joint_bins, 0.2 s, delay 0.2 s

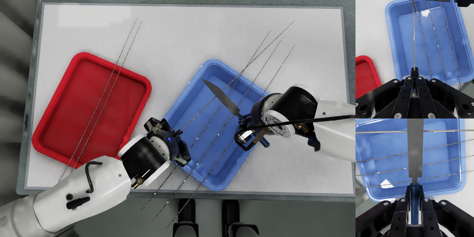R joints -67 -19 84 -92 13 25 72, 385 -42 171, 5 15 -99, 71 -70 -8, 15. L joints -38 39 -62 -114 -42 15 -69, 355 120 152, 32 -29 -90, -72 -69 -4, 3. Camera 290 113 837, 15 1 -99, 2 -100 -1

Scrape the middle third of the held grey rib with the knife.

130 135 131 124 131 139 128 0 128 128 128 128 128 128 128 0
